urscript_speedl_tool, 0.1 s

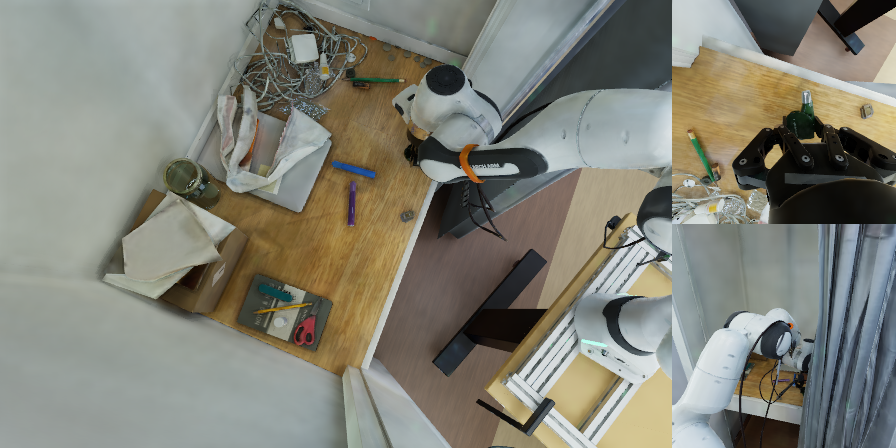R 204 1054 400, 1 100 -3, -11 -3 -99, 48. Camera 1102, 0 98 20, 100 0 0

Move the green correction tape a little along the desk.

speedl(in_tool([0.001, 0.013, 0.055, 0.00, 0.00, -0.05]), a=5)
rq_move(233)
